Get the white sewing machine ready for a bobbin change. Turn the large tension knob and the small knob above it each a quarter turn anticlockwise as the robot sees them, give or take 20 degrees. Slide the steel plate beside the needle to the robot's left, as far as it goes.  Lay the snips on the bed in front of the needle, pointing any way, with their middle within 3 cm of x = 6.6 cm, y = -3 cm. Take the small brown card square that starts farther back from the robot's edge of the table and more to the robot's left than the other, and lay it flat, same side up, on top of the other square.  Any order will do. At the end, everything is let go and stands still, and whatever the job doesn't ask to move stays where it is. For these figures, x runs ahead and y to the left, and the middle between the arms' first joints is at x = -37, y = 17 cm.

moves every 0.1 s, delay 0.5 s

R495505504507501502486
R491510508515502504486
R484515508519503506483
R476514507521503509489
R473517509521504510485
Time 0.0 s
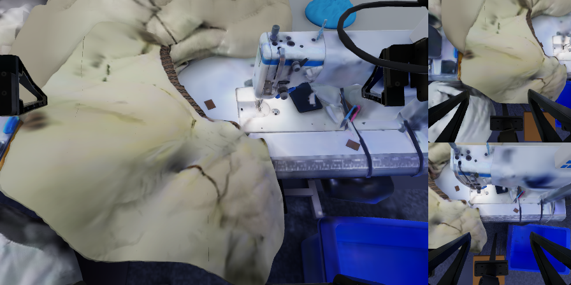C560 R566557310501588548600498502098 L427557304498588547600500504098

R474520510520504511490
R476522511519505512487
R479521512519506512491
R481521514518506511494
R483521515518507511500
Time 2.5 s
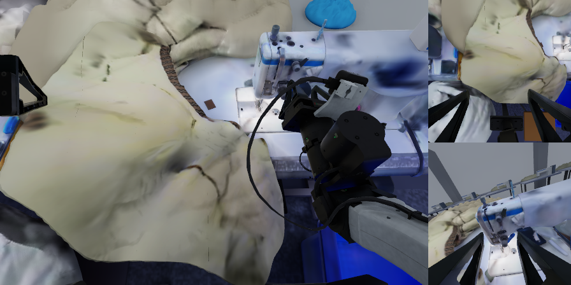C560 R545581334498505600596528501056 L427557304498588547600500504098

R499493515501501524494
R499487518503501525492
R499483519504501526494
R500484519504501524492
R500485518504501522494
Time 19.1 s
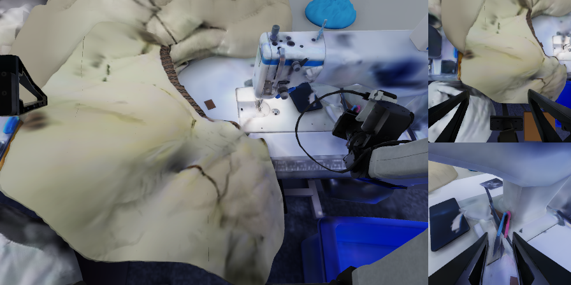C560 R595621345535546582591504459041 L427557304498588547600500504098

hold
hold
R503504503
R505508506
R506512507
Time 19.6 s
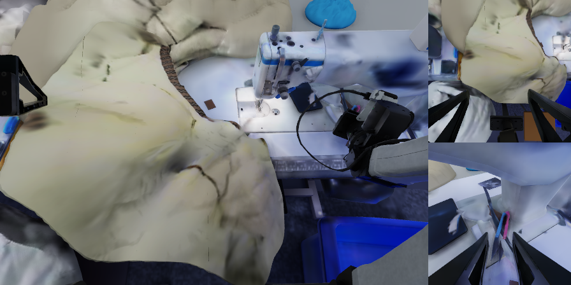C560 R596622346535546581591504459041 L427557304498588547600500504098

R506513507
R504512507
R502511506
R500510504
R500506503
R500506502
R500507501
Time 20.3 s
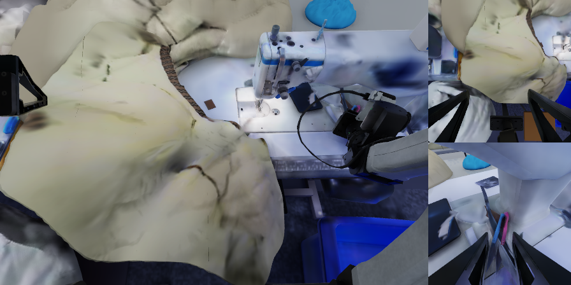C560 R599626349536546581590505458041 L427557304498588547600500504098

R499509500
R499511499
R498510498
R498510497497499501500
R498510496497499501500
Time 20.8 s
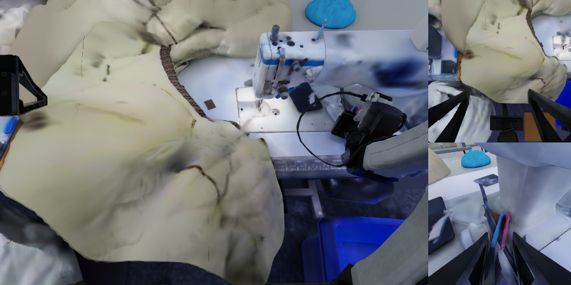C560 R599629350536546582591505458041 L427557304498588547600500504098

R498510496497499501500
R497510496497499501500
R497510496496499501500
R497510496497499501500
R497509496497499501500
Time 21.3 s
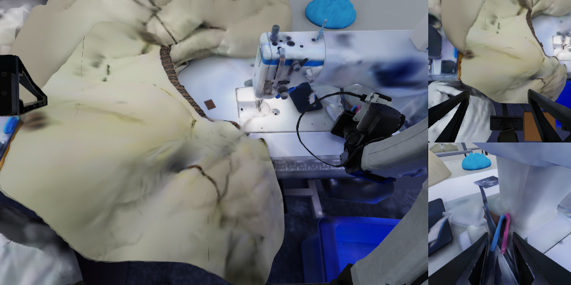C560 R600629351536544583591505458041 L427557304498588547600500504098

R497505496497500501494
R497499496497500501494
R497498497498499501488
R496498498498499501488
R495498498499499500488
R494498499499499500488
R494498498499499500488
R493498498499498501490
R493498499500498501492
R494498499500498500495
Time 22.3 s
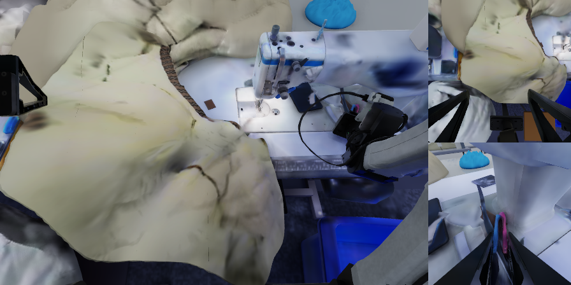C560 R601629351537545581590504457024 L427557304498588547600500504098

R494498499500498501495
R494499498500498501504
R494499499
R496499499
R496499499
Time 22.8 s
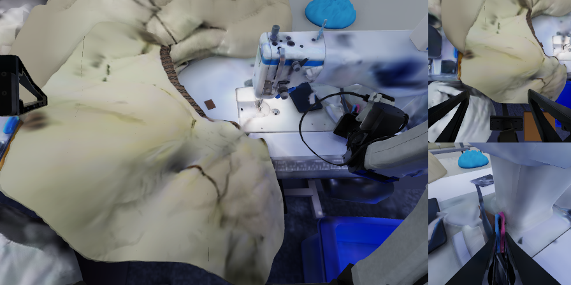C560 R602629351537545581590504456015 L427557304498588547600500504098

R497499500
R498499500
hold
hold
hold
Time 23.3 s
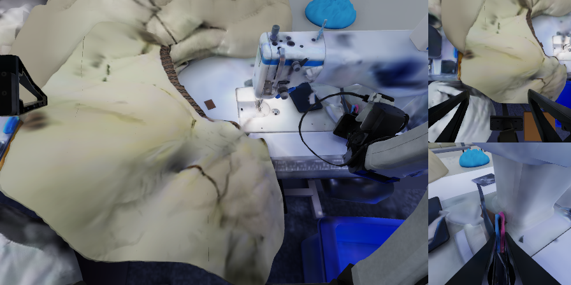C560 R601629350536546581590505458015 L427557304498588547600500504098

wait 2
R497490495
R495481489
R495470486
R499459488503502498500
R504460497506502497500
R508467504507503497500
R509481504505503497500
R509486504504503498500
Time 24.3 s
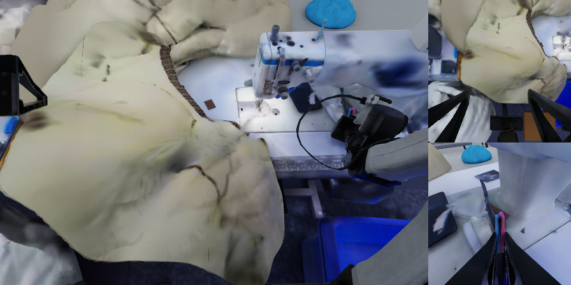C560 R597629346533550580591505459015 L427557304498588547600500504098

R509485504504503498500
R509485505504503498500
R509485505504503498500
R508486505504502498500
R507488504503502498500
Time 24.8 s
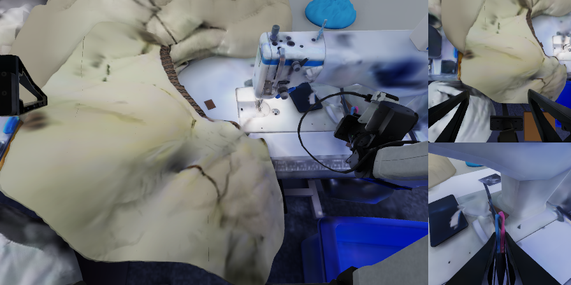C560 R596622344533550580591505460015 L427557304498588547600500504098

R506490504503502498500
R505492504502501498500
R503496502
R501498501
hold
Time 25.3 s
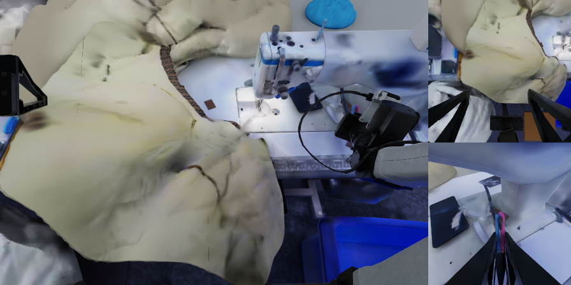C560 R596621344533549581591505460015 L427557304498588547600500504098

hold
R490497500500493500500
R479494499500486500500
R466495498500482500500
R456503495498480501500
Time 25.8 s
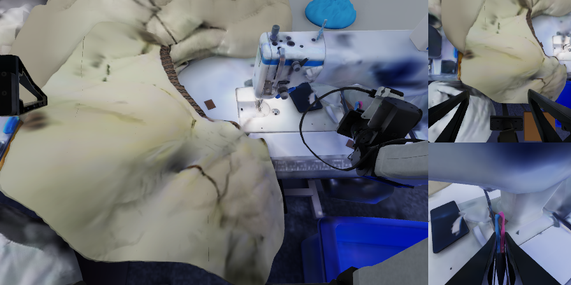C560 R597619345535546582591505459015 L427557304498588547600500504098

R450512491496481501500
R445516491495482501500
R445515491495483501500
R448514490496484501500
R450514490496485501500
R451515489496486501500
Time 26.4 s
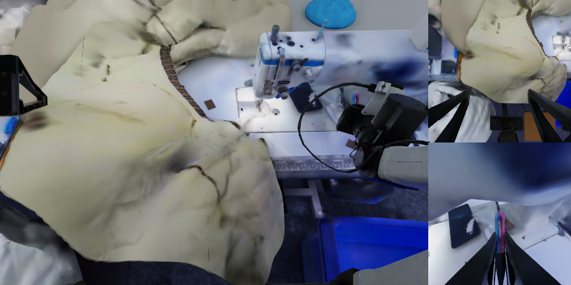C560 R591613346525543587595505470015 L427557304498588547600500504098

R451515489497485501500
R452515489497485501500
R452518488496484501500
R452519488496484500500
R466518488496488500500
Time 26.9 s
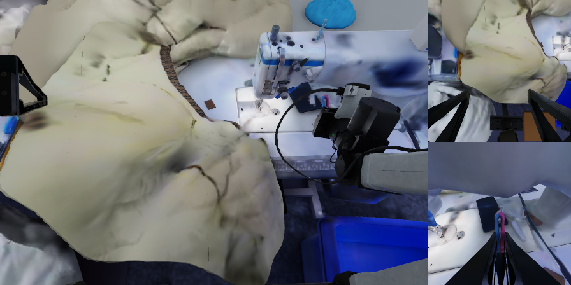C560 R572614345509544589599505488015 L427557304498588547600500504098

R471524488495485500500
R474530487494483500500
R474533486493483500500
R479538488493487500500
R484536491494491500500
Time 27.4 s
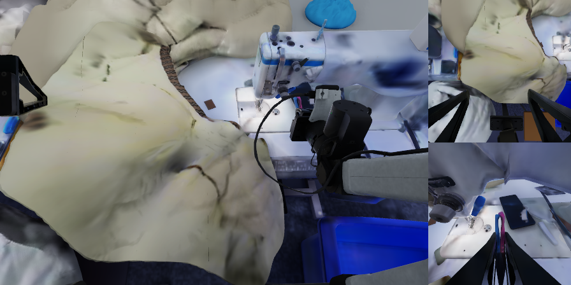C560 R555614345494542590600505504015 L427557304498588547600500504098

R487536490492493500500
R488533490492494500500
R489528492494495500500
R489527494494495500500
R490525493494496500500
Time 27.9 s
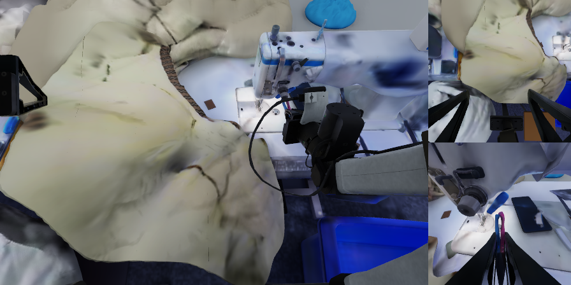C560 R549616345483540590598504517015 L427557304498588547600500504098

R491523495495496500500
R492522497496496500500
R492523497496496500500
R492519496496496500500
R492516495496496500500
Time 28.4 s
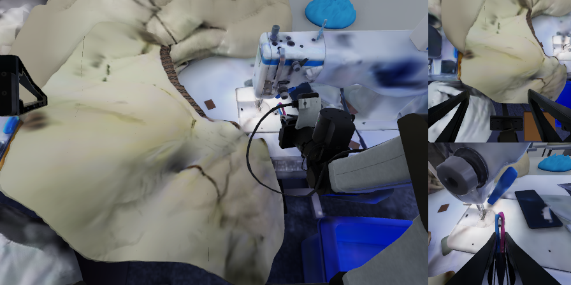C560 R548622345481543588598504519015 L427557304498588547600500504098

R492514495496496500500
R492514495496496500500
R492514495496496500500
R493513496496497501500
R495509497498498501500
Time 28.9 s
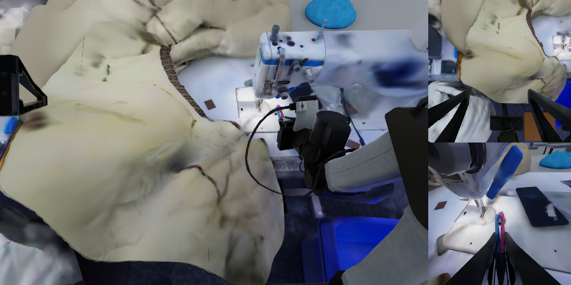C560 R548625345481543588598504519015 L427557304498588547600500504098

R498505498
R499502499
hold
R500500499500500500519
R501500499500500500519
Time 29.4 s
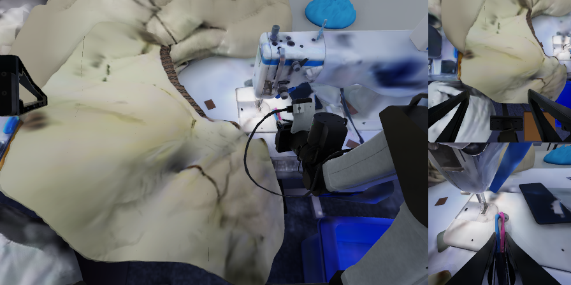C560 R546627345479546587598505521015 L427557304498588547600500504098

R501500499500500500511
hold
hold
hold
hold
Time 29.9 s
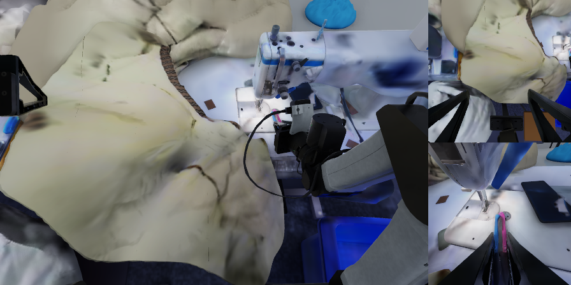C560 R546628344478546586597505522027 L427557304498588547600500504098

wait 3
R502488493
R503475487
R497466483497500493494
R493462485496500486494
R485465488496500480489
R479465494497499478492
R476463506499497478490
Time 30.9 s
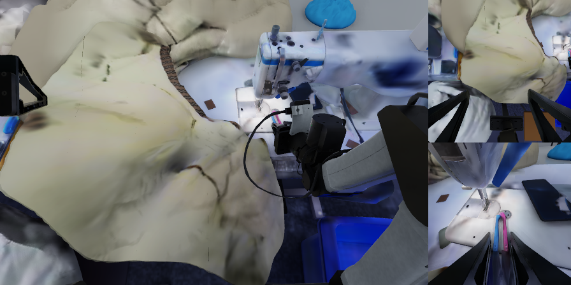C560 R545628343477548585597506522033 L427557304498588547600500504098

R476463513500496480494
R474467520500494483483
R472472523500492485485
R471480528498491488500
R471491528495489490500
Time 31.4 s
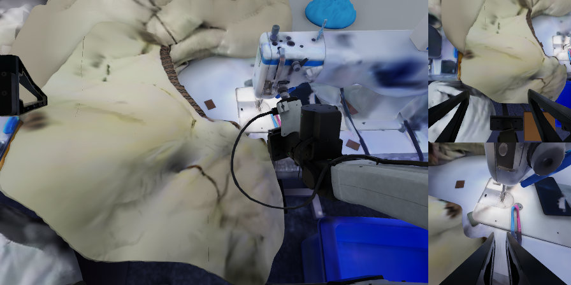C560 R537620333482565574595493530019 L427557304498588547600500504098

R471495529494488493500
R468496529495486495500
R465498529494485498500
R463501527492484499500
R462504526491483501500
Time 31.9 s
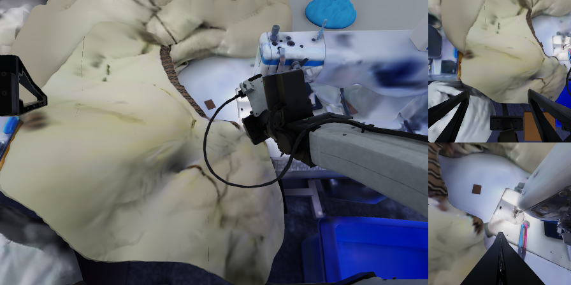C560 R524612340484573566587479544000 L427557304498588547600500504098

R460506525490482503500
R459508522489481505500
R461509519489482506500
R468505513493486506500
R472505509493487506500
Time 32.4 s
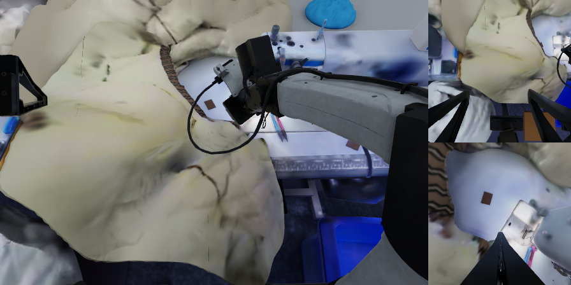C560 R512614351480582553577480561000 L427557304498588547600500504098

R475504506493488505500
R476505507493489505500
R479506505494490505500
R483503503496493504500
R486503502496493504500
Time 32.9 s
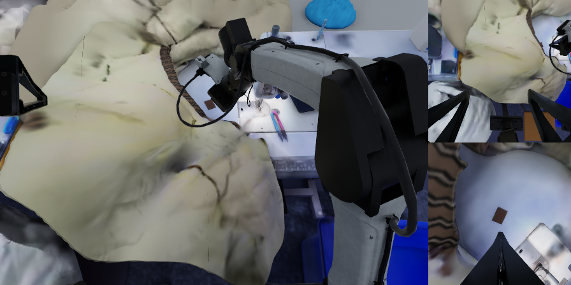C560 R501620359468589533565495576000 L427557304498588547600500504098

R487503501495493504500
R487505502494493504500
R489507502494493504500
R489506502494493504500
R491504502496494504500
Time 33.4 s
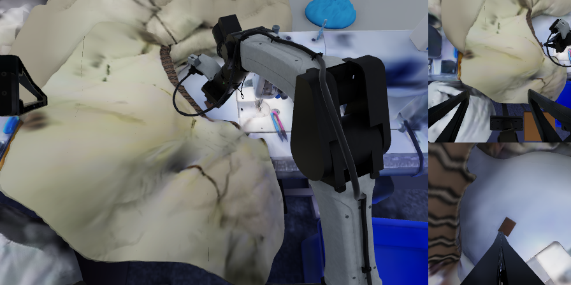C560 R495622361461590521556505582000 L427557304498588547600500504098

R493501502498496503500
R495500501499498502500
R497499501
R498500501
R498501500
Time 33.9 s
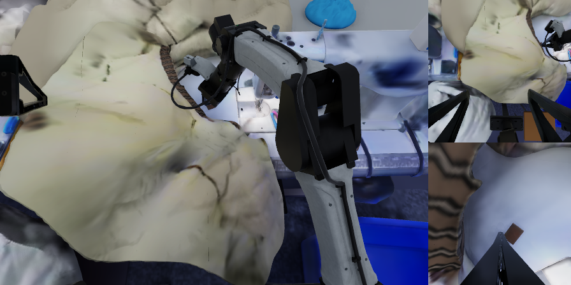C560 R491625361458590509550515586000 L427557304498588547600500504098

R498502500
hold
hold
hold
hold
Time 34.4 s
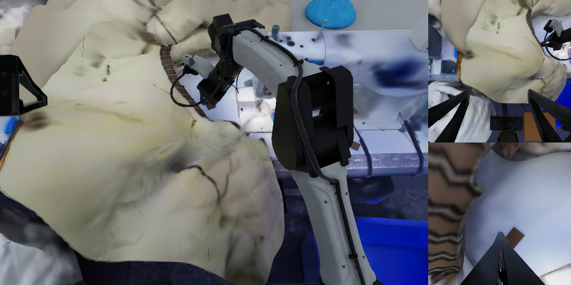C560 R490625361456589508547516587000 L427557304498588547600500504098

hold
R501506501
R501512501
R501514500
R502517497
R502519495
R502519495
R502519495
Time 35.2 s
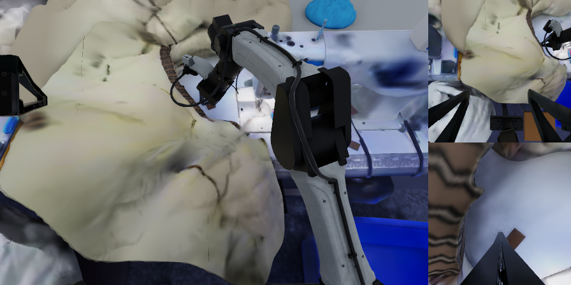C560 R490625361455589507547517587000 L427557304498588547600500504098

R502519494
R502520494
R503517494
R503514494
R503512493
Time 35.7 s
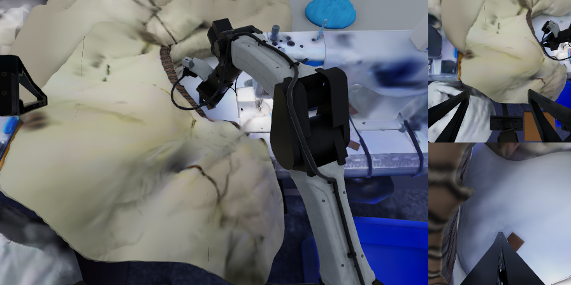C560 R489628363455589509547515587000 L427557304498588547600500504098

R503512493
R503513493
R503513493497500499500
R504512493497500498500
R505512494497500497500
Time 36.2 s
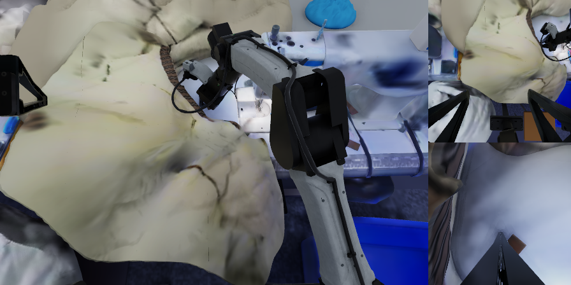C560 R489630363454589509547515587000 L427557304498588547600500504098

R506512494498501497500
R506512494498501497500
R506512494497501497500
R505512494497501496500
R505512494497501496500
